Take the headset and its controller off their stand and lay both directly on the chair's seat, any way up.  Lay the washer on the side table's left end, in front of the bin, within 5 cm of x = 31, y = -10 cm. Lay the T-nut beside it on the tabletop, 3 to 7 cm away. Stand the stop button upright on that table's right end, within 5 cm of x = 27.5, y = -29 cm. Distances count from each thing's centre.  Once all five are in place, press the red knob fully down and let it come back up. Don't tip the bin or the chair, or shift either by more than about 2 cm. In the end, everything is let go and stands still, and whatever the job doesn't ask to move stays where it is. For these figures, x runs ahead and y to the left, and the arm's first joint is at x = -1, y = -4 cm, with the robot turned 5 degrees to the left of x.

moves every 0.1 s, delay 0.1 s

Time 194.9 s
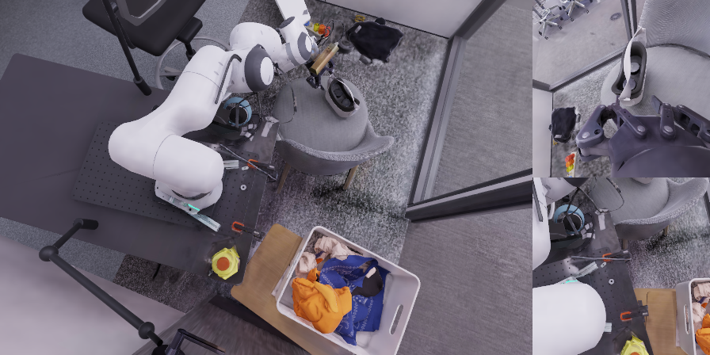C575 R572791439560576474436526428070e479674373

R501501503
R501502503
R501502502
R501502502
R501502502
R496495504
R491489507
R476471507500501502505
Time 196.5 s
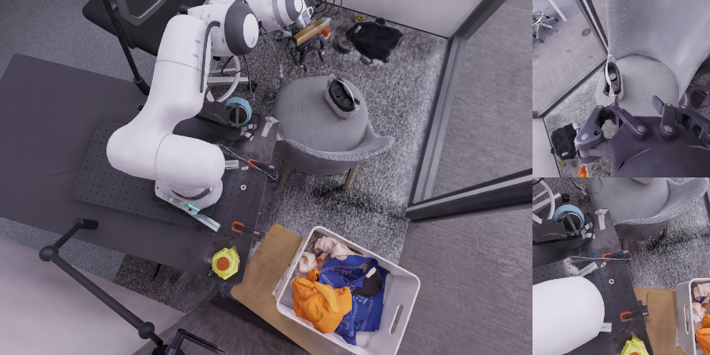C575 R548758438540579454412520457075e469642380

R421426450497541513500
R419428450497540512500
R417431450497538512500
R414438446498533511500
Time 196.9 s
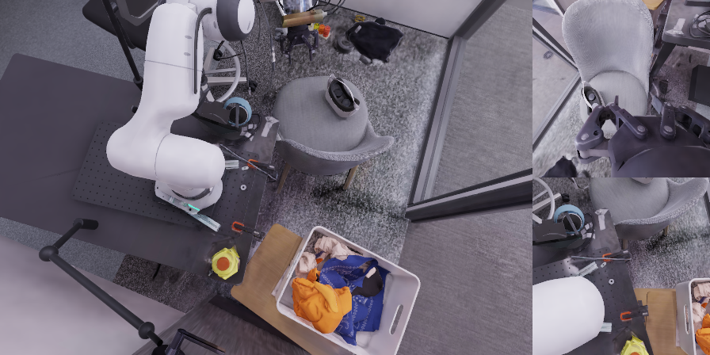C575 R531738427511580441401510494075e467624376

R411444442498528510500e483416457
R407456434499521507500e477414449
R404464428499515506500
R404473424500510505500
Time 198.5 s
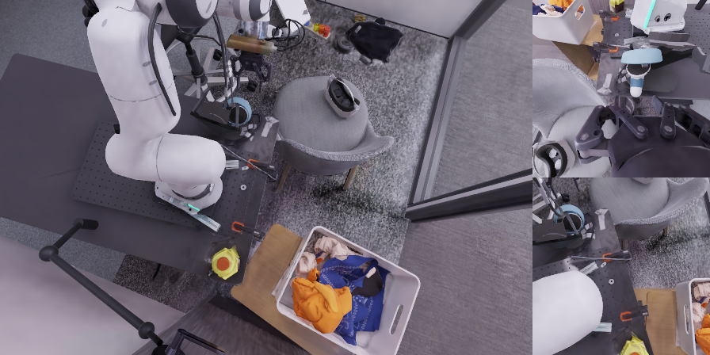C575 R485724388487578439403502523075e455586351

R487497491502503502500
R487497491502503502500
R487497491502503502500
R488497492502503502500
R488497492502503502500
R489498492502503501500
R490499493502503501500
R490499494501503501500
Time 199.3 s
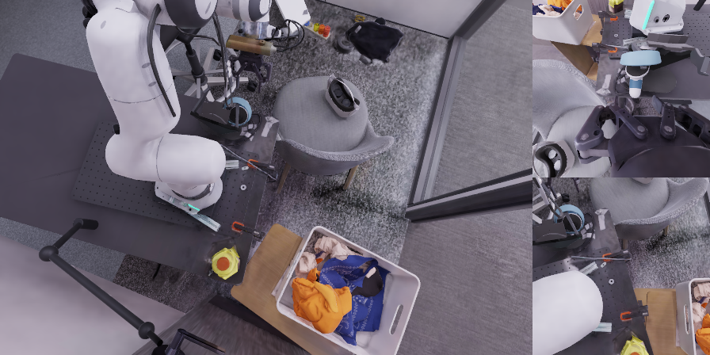C575 R484723387487578439403501523075e455585351

R491499494501503501500
R491499494501503501500
R491499494501503501500
R491499494501503501500
R491499494501503501500
R491499494501503501500
R493499495
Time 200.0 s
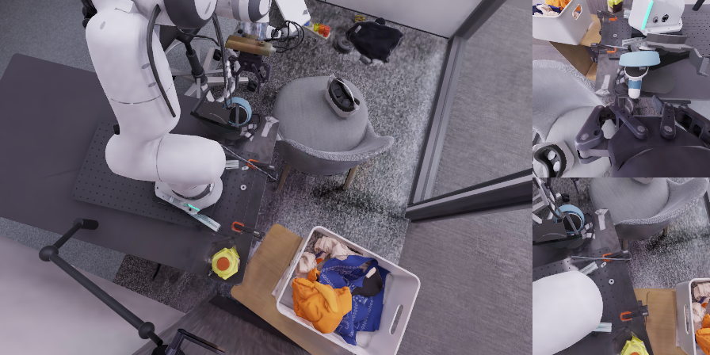C575 R483723387485578440403501524075e455585350

R495499497
R498499498
R499500499
hold
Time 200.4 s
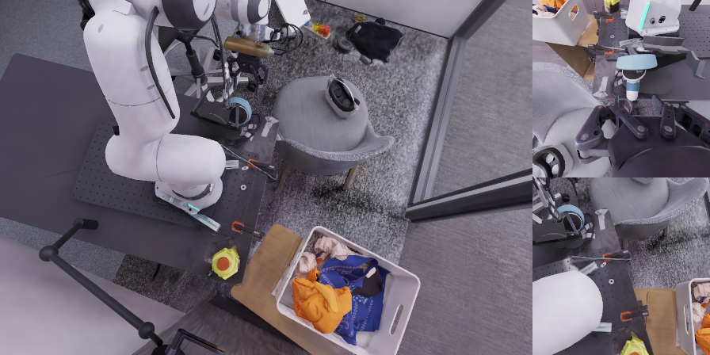C575 R482723386484579440403500526075e455584349

hold
hold
hold
hold
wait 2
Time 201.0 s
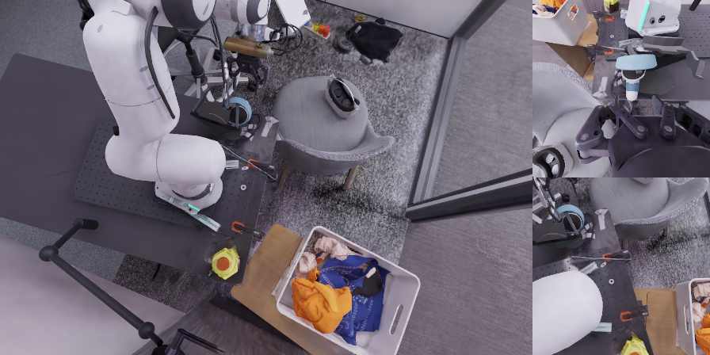C575 R481723386484579440403500526075e455584349

R500505497
R499509494
R497518486
R495525480
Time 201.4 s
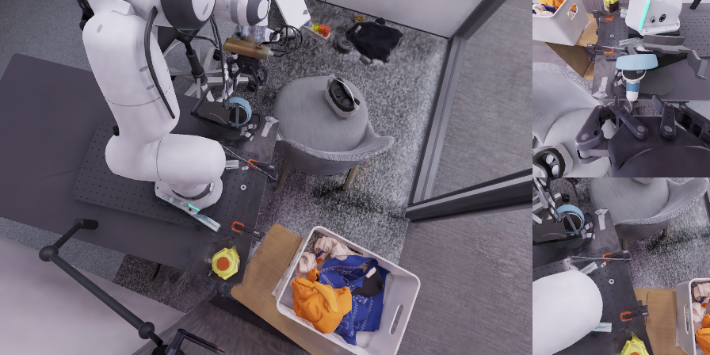C575 R481724385484579441403500526075e454584349

R495530477
R494533476
R496528481
R497523485
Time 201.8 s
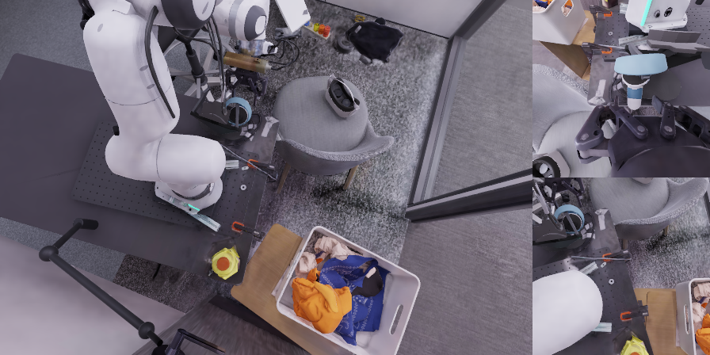C575 R480731378484579441404500527075e455584349

R499515492499499501460
R500509498500499501460
R501506501500499501460
R501505502500499501460
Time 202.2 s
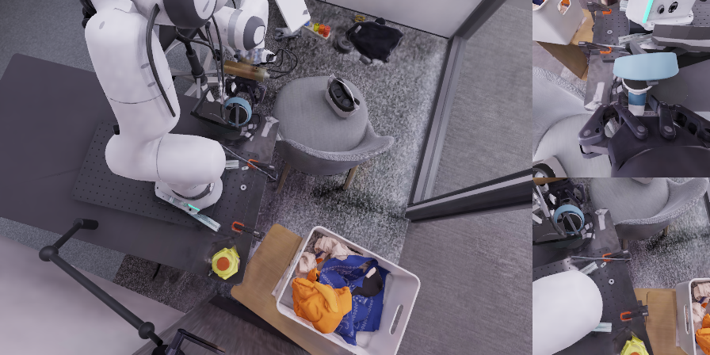C575 R479735375484579441404501527058e455585350

R501504501499499501460
R501504501499499501460
R501504501499498501464
R501504501499498501464
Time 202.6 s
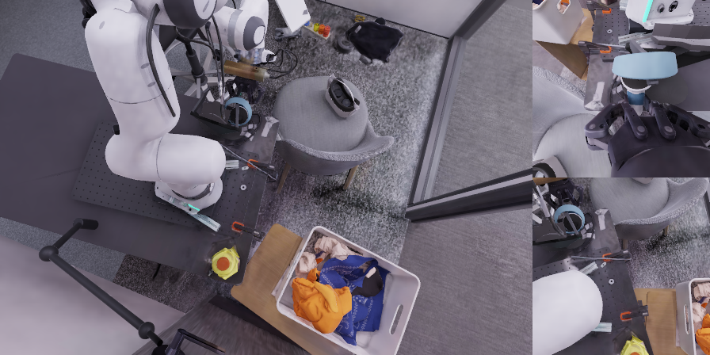C575 R479735375484579441404501527037e455585350

R501504501499498501464
R501504501
R501504501
R501504501
R501504501
R501504501
R501504501
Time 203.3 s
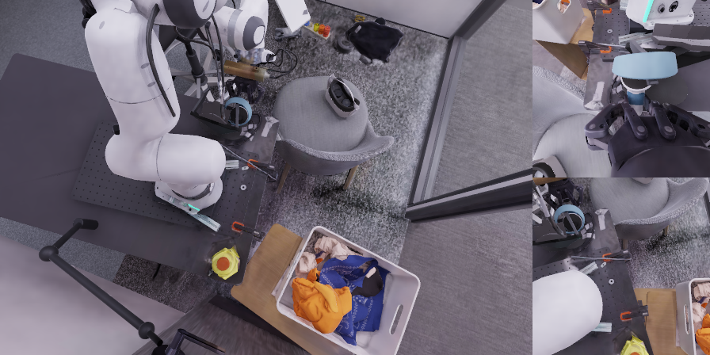C575 R479735375484579441404500526037e455585350

R501504501
R501504501
R501504501
R501504501
R502499504
R503494506
R506487515
R509481523
R515477538
R519476549
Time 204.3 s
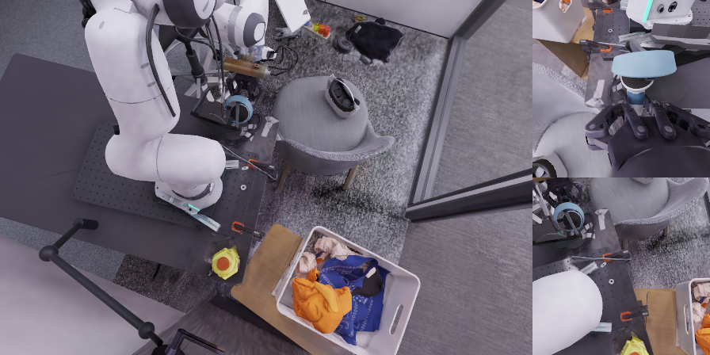C575 R480733379485580442403500526037e454585351

R520478551
R520481550
R516486538497500502490e512517518
R512490528497501502490e512515514
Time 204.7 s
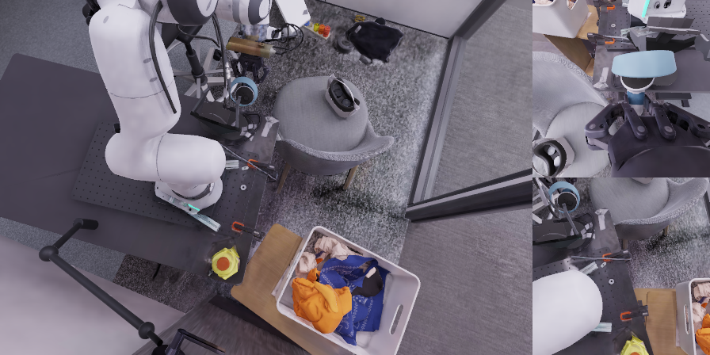C575 R484728393486581442403501525037e455588354

R508493516497501502490
R505493507497501502490
R503493503497501502490
R502492501498501502490
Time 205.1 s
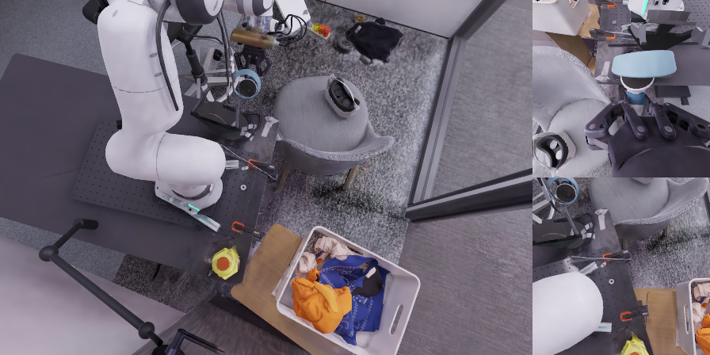C575 R486728398486580442403501525036e456591357

R502491501
R502491500
R501491500
R501491500
R501491501
R501491501
R501492501
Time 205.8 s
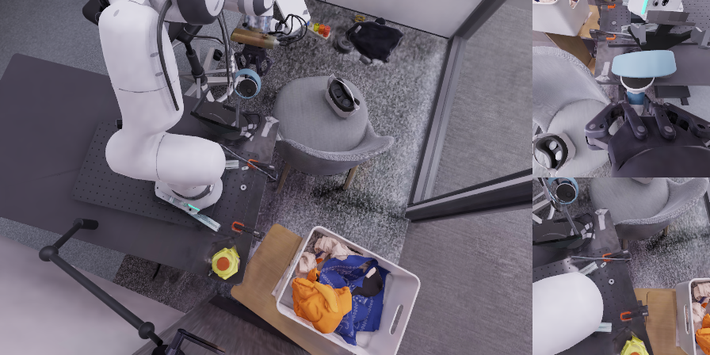C575 R486727398485580442403501525036e457591357

R501493500
R501494500
R501494500
R501494500
R501494500
R501494500
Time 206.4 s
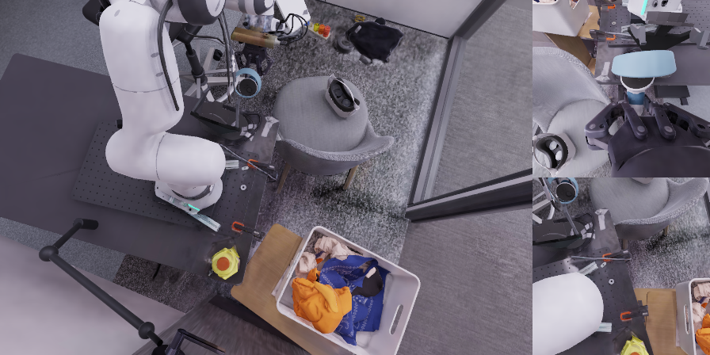C575 R487727398485580442403500526036e457591357

R501495500
R501496500
R501498499
hold
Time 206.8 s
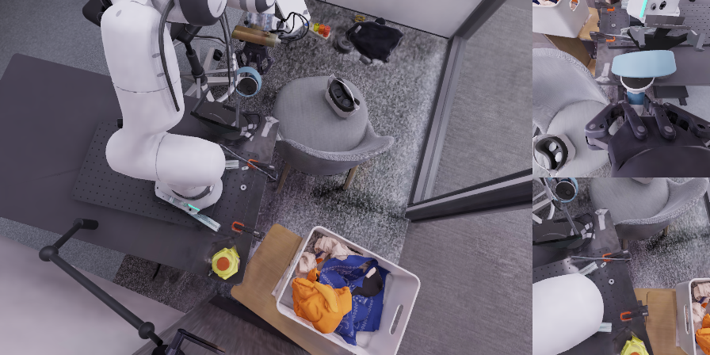C575 R487726398484579441404500526036e458591357

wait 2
R506499502500498500490
R512499506501496500490
R529499516504493499490
R545500524506490499490
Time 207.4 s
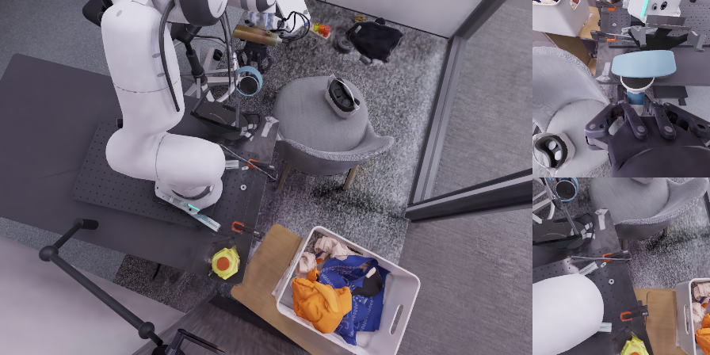C575 R488725399484580442403499525036e459591357

R563505533509486499490
R576511540511483499490
R579529539512482498490
R577546536512482498490
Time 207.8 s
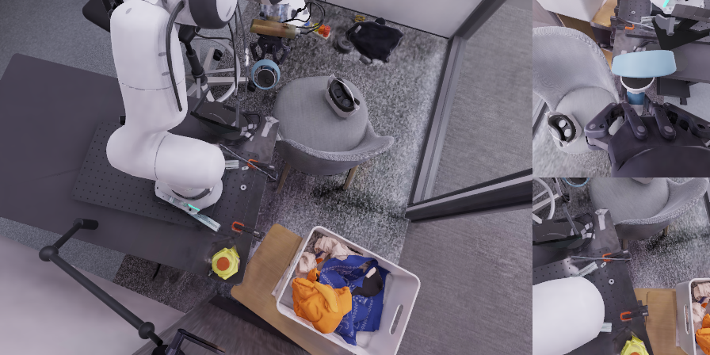C575 R503725408490584447401496512036e463595359

R564567525510483497490
R553581517509485497490
R542590510507487497490e529553525
R535593507507488498490e529556522
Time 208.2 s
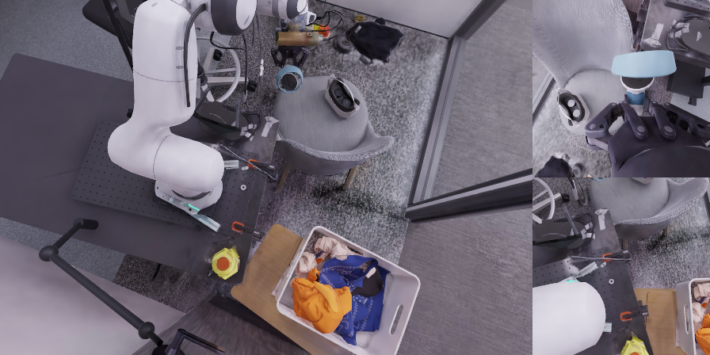C575 R522741414497590456400496498036e470605365

R532594506507488498490
R532593505507489498490
R533592505507489498490
R532592506508489498490
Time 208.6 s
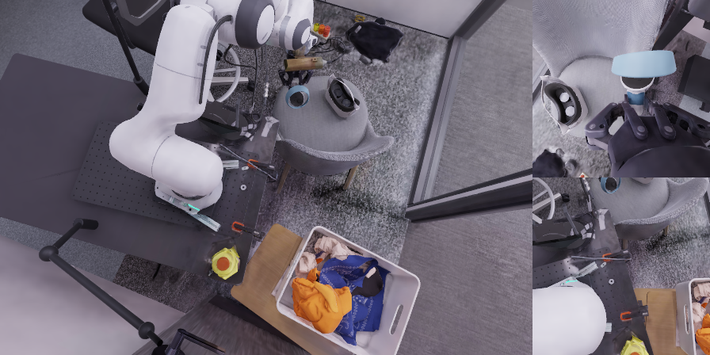C575 R530768413501592461401497488036e479621370

R531588507508489498490
R530584507507490498490
R525573508506492498490
R520563510505493498490
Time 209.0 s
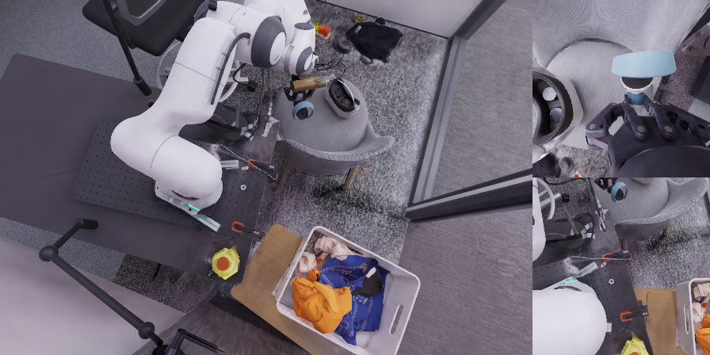C575 R537792411504594466402497480036e485640373

R514553511504495498490
R510546512503496498490
R507536512503496497490
R506528510503497497490
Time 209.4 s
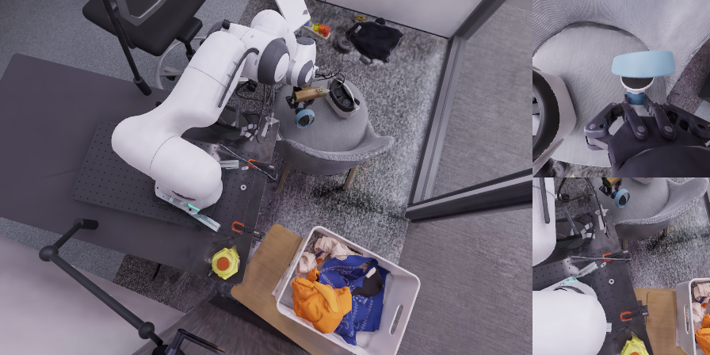C575 R539807411505595468402497478036e488654372

R505522509502497498490e503525495
R505518508502497498490e503521495
R505516506502498498490
R505515504
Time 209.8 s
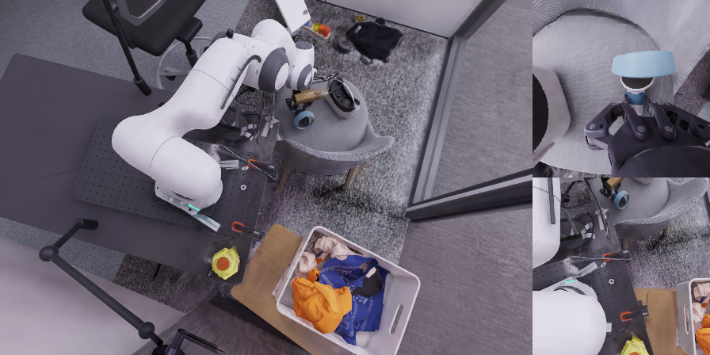C575 R540813413505595469403498476036e488661371

R504512503501499498529
R502509504501499498529
R502506504501499498529
R501505503500499498522
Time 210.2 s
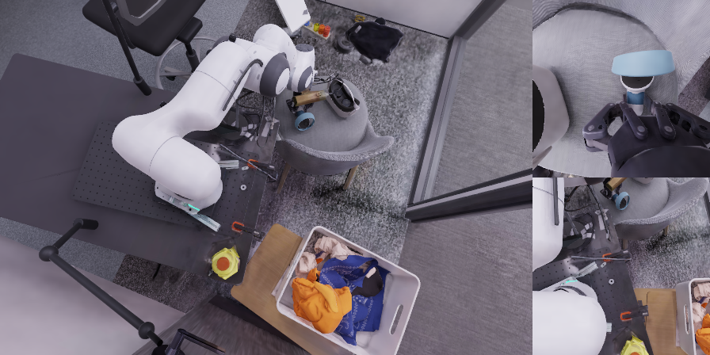C575 R541815413505595470403498476048e489664370

R501504502500499498513
R500505501
R500505500
R499505500
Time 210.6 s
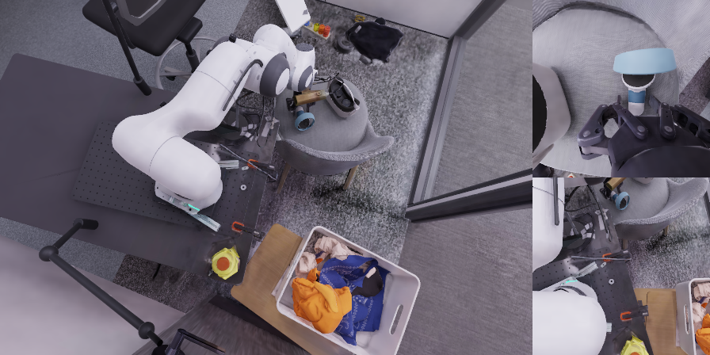C575 R541815414506595470403498476066e489664370

R499505500
R499505500
R499505500
R500505500
R500504501
R500503501
R500502501
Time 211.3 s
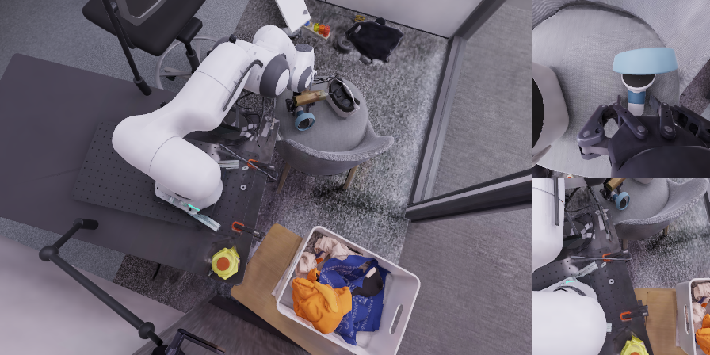C575 R541816413506595470403498475066e489664370

hold
hold
hold
hold
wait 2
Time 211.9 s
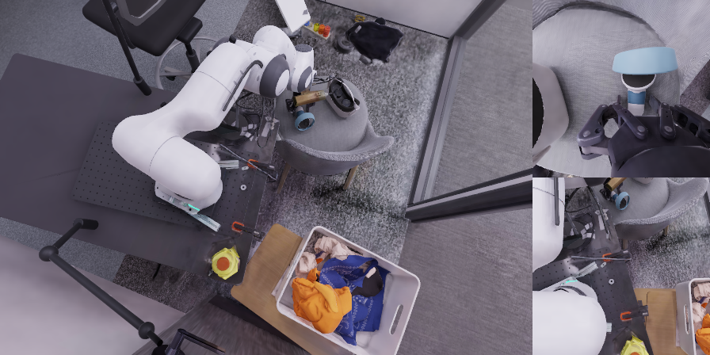C575 R541816413507595469403499475066e489665370

R500501502
R500500502
R501500502
hold
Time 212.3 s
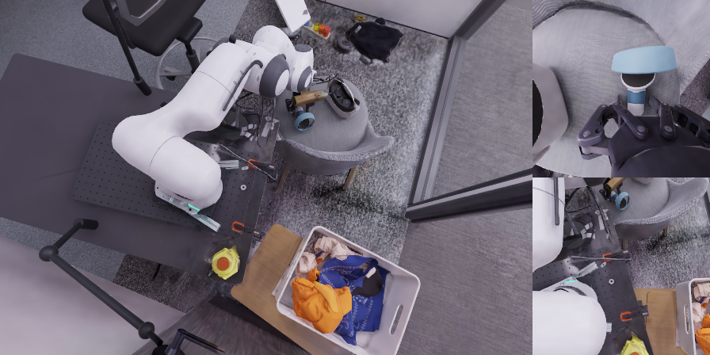C575 R541816414507595470403499475066e488664370

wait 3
R500493503
R500485505
R497461508500502500468
R495439509499503500468
R491415499498508501471
R485398486496512503480
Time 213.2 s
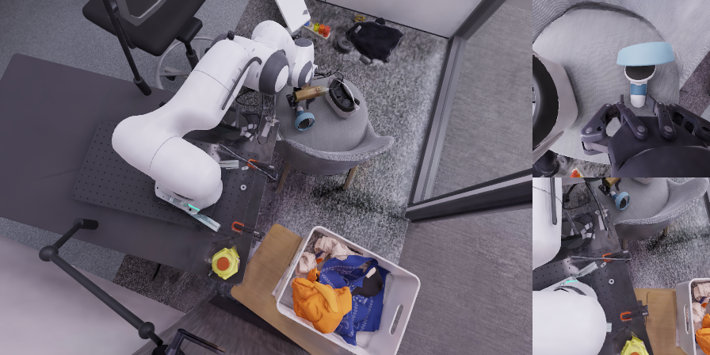C575 R542810419508596472403502476049e488659371

R479389473494516504491
R475386466494518505500
R471387462494520506500
R469389461495520506500
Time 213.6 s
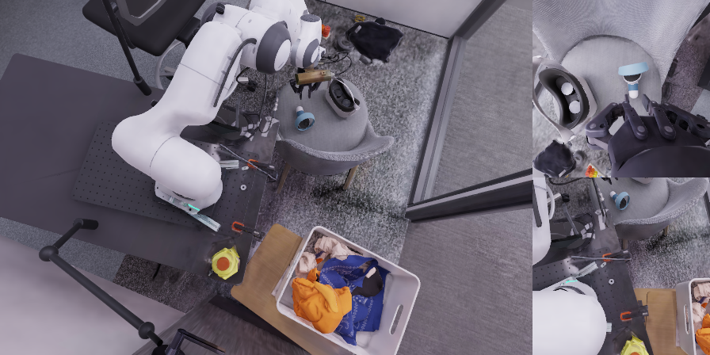C575 R542783418505595469401501489034e487636370

R468391459495520506500
R467393458495520506500e481409460
R461399451495523506500e479414454
R456405444495526507500
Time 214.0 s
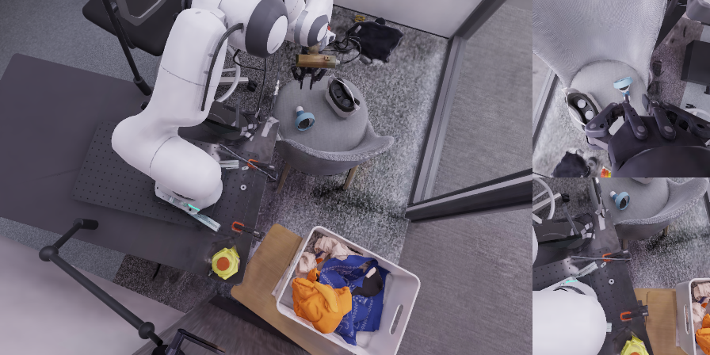C575 R539753412497593464400499508034e484613363

R448419432496530507500
R442431423496532508500
R436447414496534507500
R432458409496535507500
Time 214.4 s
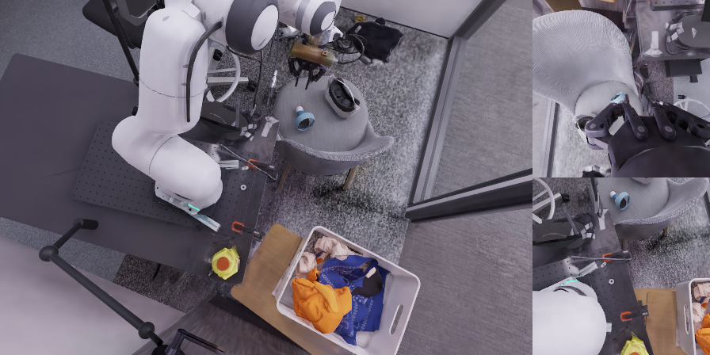C575 R531732396483591462407498535034e479595351

R429466407496536507500
R427469407497536507500
R427470409497536507500
R428470411498536506500
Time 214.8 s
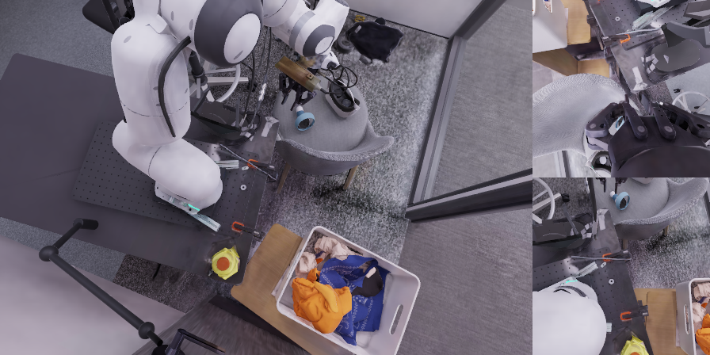C575 R517724371467588464424498565034e473582336

R428470414498536506500
R427470416499536506500
R428475422500535505500
R430481427500533505500
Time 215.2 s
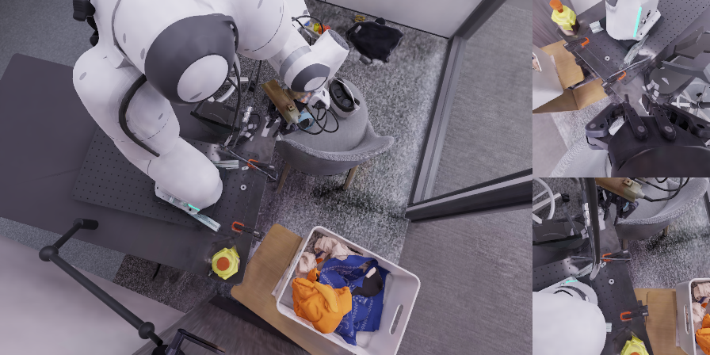C575 R502719345453584472450501587034e465573318

R438499440501527504500
R446516453501520503500
R457535471502512501500
R467549483502506500500
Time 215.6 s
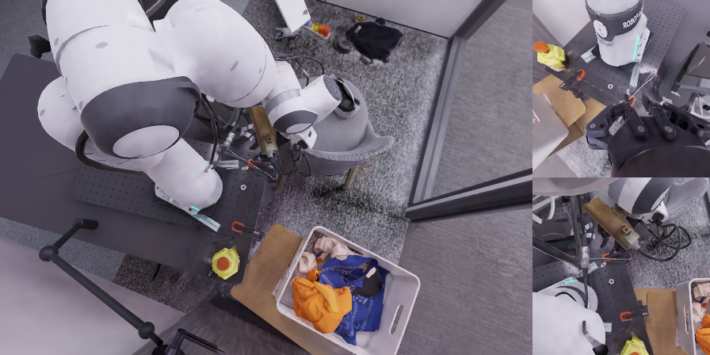C575 R488719327445582485475501597034e459570304

R476546491501503500500
R482540495
R487531498
R490524501502500502500
